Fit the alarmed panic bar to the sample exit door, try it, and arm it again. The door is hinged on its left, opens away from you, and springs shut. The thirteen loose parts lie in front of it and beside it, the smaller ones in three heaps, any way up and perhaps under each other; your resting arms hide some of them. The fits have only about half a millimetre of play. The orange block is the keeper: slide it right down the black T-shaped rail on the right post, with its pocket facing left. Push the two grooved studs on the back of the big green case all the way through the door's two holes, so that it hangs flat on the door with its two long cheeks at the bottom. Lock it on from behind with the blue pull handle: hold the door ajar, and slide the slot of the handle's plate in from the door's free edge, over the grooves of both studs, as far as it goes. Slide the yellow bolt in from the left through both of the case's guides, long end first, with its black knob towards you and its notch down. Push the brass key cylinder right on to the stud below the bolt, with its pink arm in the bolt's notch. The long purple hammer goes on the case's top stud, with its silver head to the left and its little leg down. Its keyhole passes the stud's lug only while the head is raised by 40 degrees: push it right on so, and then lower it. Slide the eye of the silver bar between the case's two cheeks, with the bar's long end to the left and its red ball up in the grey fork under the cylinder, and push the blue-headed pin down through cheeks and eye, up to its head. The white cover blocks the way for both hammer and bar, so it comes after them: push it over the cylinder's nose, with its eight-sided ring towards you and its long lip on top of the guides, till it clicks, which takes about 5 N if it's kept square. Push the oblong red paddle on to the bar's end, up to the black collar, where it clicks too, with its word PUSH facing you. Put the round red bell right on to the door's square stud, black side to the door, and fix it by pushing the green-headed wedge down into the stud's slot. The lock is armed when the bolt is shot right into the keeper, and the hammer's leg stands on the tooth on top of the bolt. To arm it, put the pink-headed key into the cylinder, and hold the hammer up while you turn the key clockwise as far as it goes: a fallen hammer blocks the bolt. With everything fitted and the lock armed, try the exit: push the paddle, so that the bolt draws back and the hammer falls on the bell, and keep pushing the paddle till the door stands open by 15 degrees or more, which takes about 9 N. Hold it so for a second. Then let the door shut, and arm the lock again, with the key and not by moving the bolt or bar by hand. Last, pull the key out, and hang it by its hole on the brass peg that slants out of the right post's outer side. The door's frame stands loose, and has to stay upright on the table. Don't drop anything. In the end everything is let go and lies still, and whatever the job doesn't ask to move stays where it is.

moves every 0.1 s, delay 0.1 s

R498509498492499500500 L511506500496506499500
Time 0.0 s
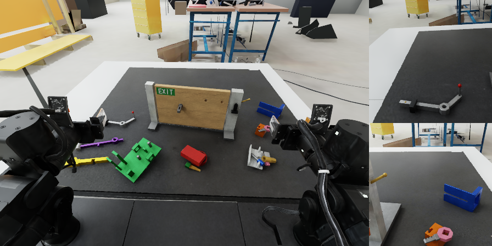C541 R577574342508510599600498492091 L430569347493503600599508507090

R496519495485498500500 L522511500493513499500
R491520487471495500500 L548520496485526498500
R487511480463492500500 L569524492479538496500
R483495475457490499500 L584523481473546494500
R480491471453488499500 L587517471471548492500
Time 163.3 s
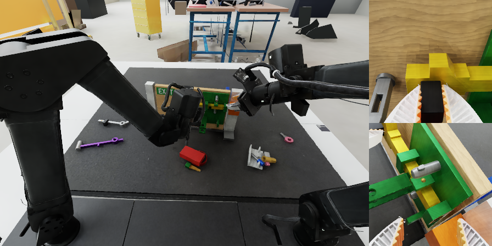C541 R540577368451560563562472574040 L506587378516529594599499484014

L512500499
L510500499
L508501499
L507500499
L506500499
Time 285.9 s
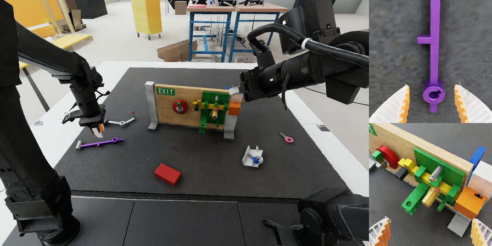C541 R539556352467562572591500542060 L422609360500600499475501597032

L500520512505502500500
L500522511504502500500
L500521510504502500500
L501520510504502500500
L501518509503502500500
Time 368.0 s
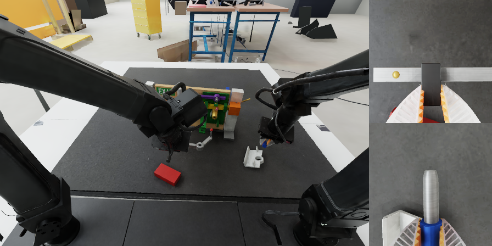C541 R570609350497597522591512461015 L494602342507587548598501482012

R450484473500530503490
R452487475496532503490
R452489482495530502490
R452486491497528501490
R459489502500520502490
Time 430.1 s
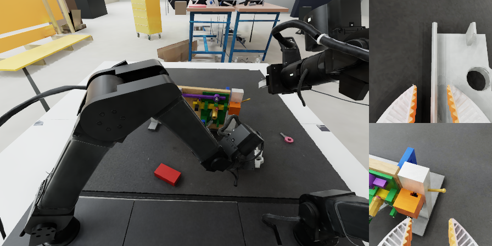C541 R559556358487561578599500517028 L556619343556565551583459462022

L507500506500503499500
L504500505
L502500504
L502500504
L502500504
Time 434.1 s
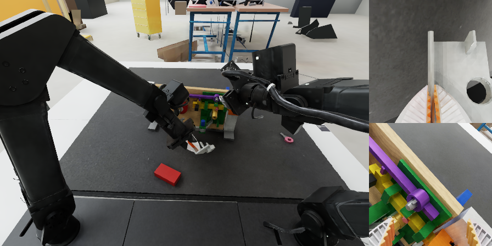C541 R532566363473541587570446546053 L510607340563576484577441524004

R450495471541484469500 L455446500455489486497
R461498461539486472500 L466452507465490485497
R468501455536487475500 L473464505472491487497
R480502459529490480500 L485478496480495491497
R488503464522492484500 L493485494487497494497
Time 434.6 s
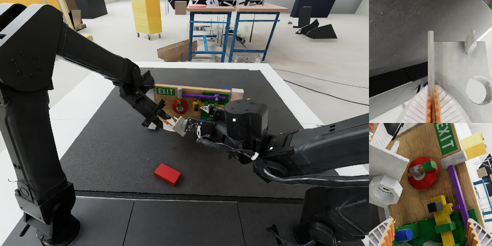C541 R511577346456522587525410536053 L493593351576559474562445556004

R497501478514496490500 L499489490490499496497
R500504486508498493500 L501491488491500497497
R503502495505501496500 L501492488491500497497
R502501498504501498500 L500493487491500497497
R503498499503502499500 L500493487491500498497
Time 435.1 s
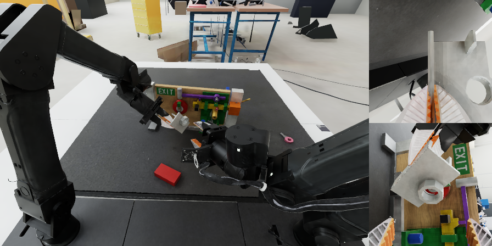C541 R508581337450519585509404526054 L493592352578557474560445558004

R503497500503502500500 L500493487491500498497
R503497500503502500500 L500494489492500498497
R503497500502502501500 L500496491494500499497
R502497500 L499497494496500500497
R501498500 L499499497
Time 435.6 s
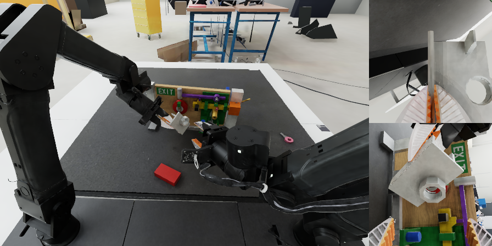C541 R509580337451517585509403525054 L493590350579553470558447562004

hold
hold
hold
hold
hold
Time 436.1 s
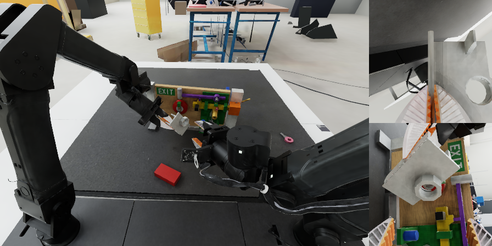C541 R509580337452516586510403524054 L493590349579553469559449563004

R496497502501498502500
R493493505503497504500
R489494512503497504500
R486495517503497504500
R486496520503497503500
R483492521503497504500
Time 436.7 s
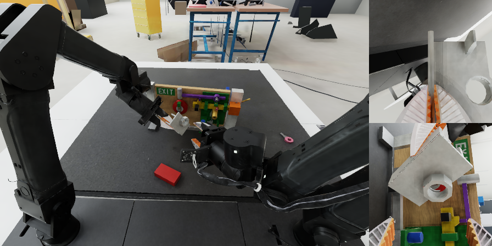C541 R508583340453517586508403524054 L493590349579553469559449563004

R481488521503497505500
R481487520502497505500
R482489519502497504500
R483490518502497503500
R484492517502497503500
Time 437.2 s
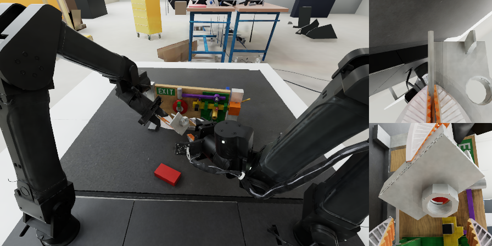C541 R505585347453517587508403523054 L493590349579553469559449563004

R485492516502498503500
R488491514502498503500
R490490511501498503500
R492490509501498503500
R492490507501498503500
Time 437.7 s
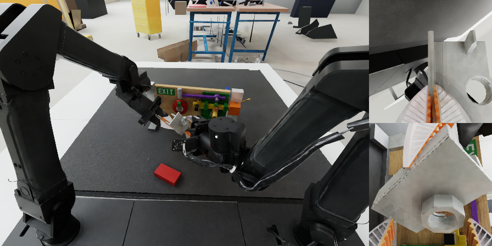C541 R503585351453517587508403523054 L493590349579553469559449563004

R492491506501498503500
R492492506501498502500
R492492506501498502500
R494494504
R497499501
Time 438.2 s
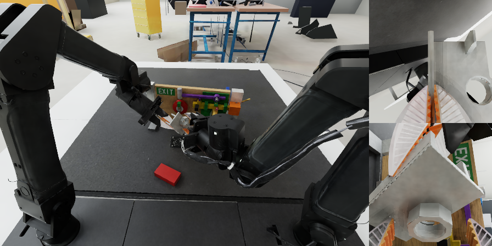C541 R502583352452515586510403522054 L493590349579553469559449563004

R499502500
hold
hold
hold
hold
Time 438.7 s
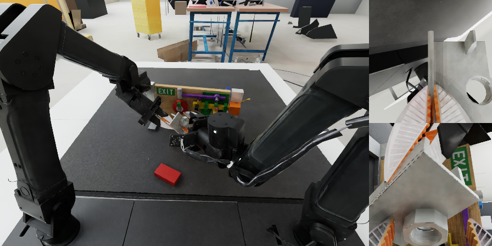C541 R501583352451515586510403522054 L493590349579553469559449563004

hold
R500501500500500500461
R500500500500500500461
R500500500500500500479
R500498500501501501486
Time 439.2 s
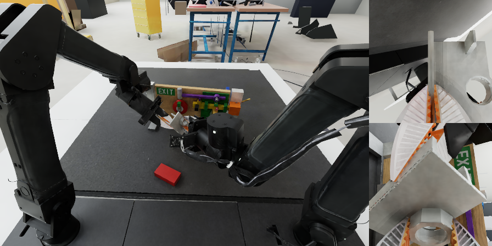C541 R501584352451516586509403523030 L493590349579553470558448563004

R500498500501501501485
R500498500501500501485
hold
hold
hold
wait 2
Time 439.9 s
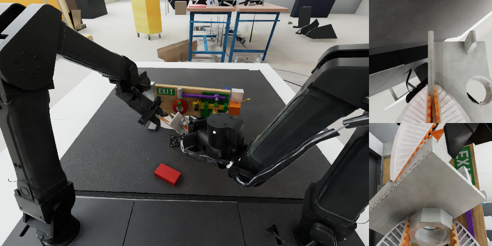C541 R501584352451516586509403523030 L493590349579553470559448563004

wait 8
L500500499500500500516
L500500499500500500516
L500500499500500500512
R501503500
R501505499 L501499498
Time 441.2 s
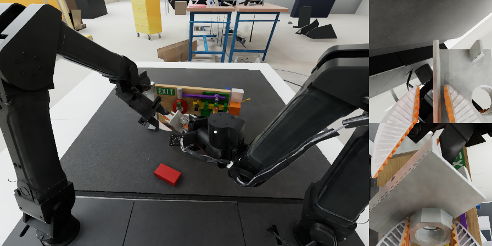C541 R501582352451513586511403521030 L493590349579554470559448562018

R501505500
R501505499
R501505499
R501505500
R501505500
R501505499
R501505500
R501504500
R501503500
R501502500
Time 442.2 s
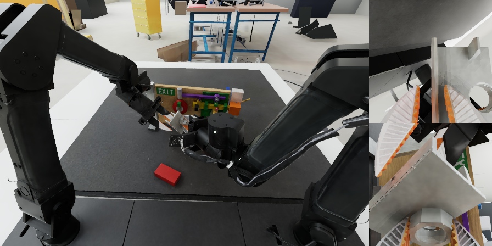C541 R501583352451514586510403522030 L493590349579554470559448562018

hold
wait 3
L495496496498501500500
R501501500499501500490 L490494492496502501500
R501501500498502502490 L481487492495503501500
R502501500497502505490 L473480495495503501500
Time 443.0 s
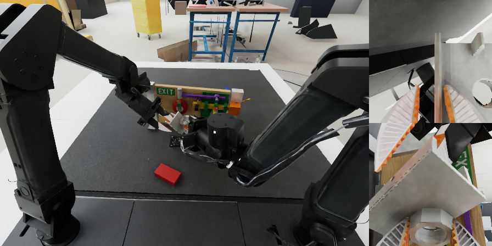C541 R501583352451515586509403522030 L492590348578553469560449562018

R506501502492507514490 L470475504497502500500
R510501503487511523490 L470476508498502500500
R515503505482516534490 L478485509499501501500
R519504505478520543490 L485494508499501501500
R522504505477522549490 L492502503498501502500
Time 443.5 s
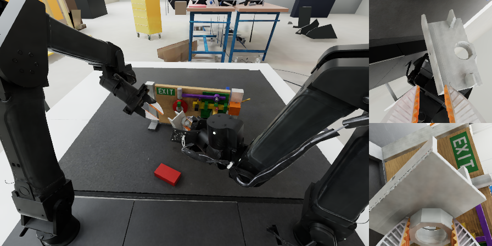C541 R503585353455516588532411533030 L482581353580552472557446562018

R523505505477524552490 L495505501497502502500
R524504505479524554490 L496505500497501503500
R524503504481525554490 L496504500497501503500
R525503503483525555490 L496504500496501503500
R525503502485525555490 L496504501496501503500
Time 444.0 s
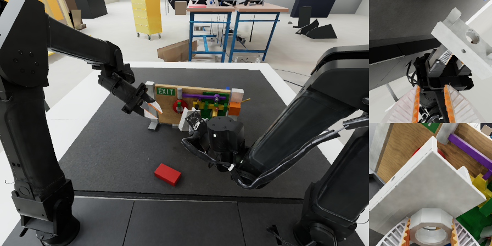C541 R511588355471519594587463534030 L482581353580552472557446561018

R525502501487525555490 L496504500497501502500
R525502500489525556490 L496504499
R524501499491524555490 L497502498
R524501498493524555490
R522500498495523551490
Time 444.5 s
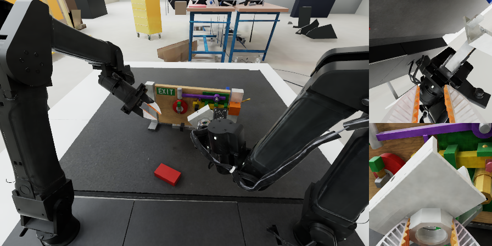C541 R518589355484519597597523511030 L481582353579553470559448562018

R521499497497521547490
R517498497499517538490
R515498496500514530490
R509497497501510518490
R506496497501506509490
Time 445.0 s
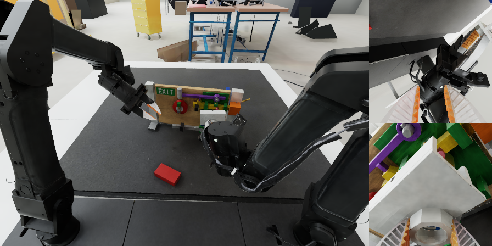C541 R524590355495519598574566491030 L481582353579553469559448562018

R504496497501504504490
R503497498
R503497498
R502497497
R502497498
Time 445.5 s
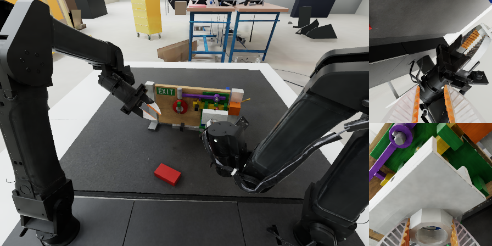C541 R524590355497518598570571489030 L481582353579553469559448562018

R502497499
R502498500
hold
hold
hold
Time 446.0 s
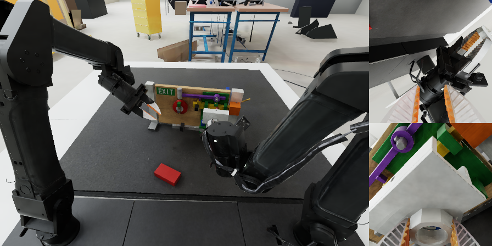C541 R525589354499517598570571488030 L481582353579553469559448562018

hold
R499498502501499501490
R498495505503499503490
R498495508504499503490
R497497511505499503490
R498503513504499501490
R498506514503498500490
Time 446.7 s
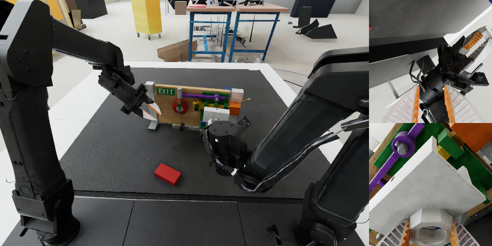C541 R526590356501515599569572488030 L481582353579553469559448562018

R496504514503498500490
R495503513502497500490
R494500512502497501490
R493498513502497502490
R493497512502498502490
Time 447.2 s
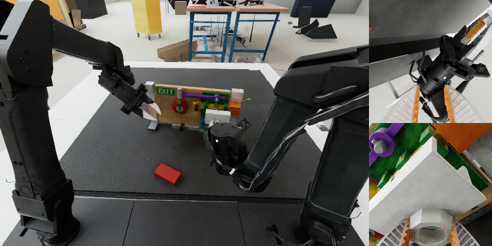C541 R528593358502516599571570487030 L481582353579553469559448562018

R492497511502498502490
R491496508502497502490
R492497507502497501490
R492497507502497501490
R492497507502497501490
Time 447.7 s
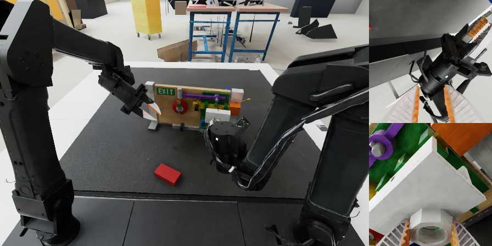C541 R528593360502516599571570487030 L481582353579553469559448562018

R493497506502498502490
R495496504
R497497502
hold
hold
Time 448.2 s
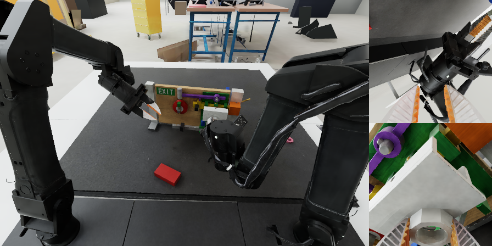C541 R526592361500514599570571490030 L481582353579553469559448562018

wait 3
R500501501
R500501503500499500490
R501500505
R501500505
R500499505
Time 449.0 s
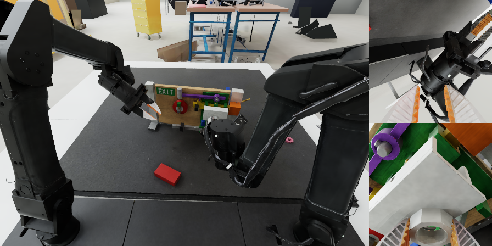C541 R526592362500514599570571490030 L481582353579553469559448562018

R499500504
R499500504
R500500503500500499490
R499499502
hold
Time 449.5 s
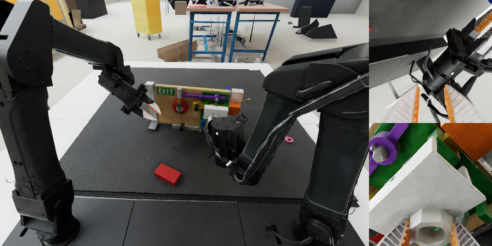C541 R527592364500514599570571490030 L481582353579553469559448562018

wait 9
R501501500
R501501501
R501502501
R501502501
R501502501
R501501502
hold
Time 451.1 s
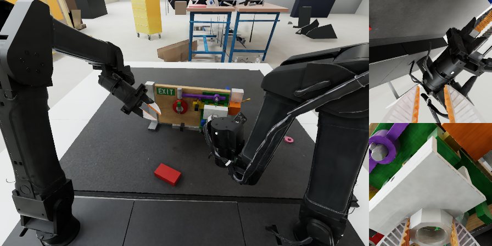C541 R527593364500514599570570490030 L481582353579553469559448562018

hold
R499498501
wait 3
R500499501
R500500500500500500490
R500500501
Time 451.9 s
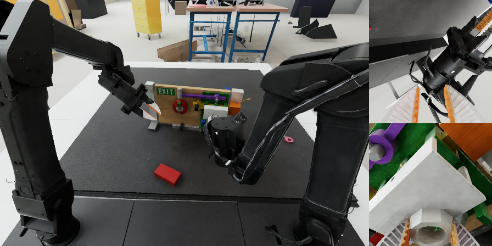C541 R527593365500515599570570490030 L481582353579553469559448562018

R500500501499500499490
R500500502
R500500503
R500500503
R501500504
R501501505499500499490
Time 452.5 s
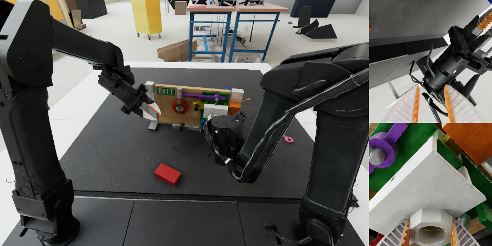C541 R527592366500514599570571490030 L481582353579553469559448562018

R502500506
R502500505
R502499504
R501500502
hold
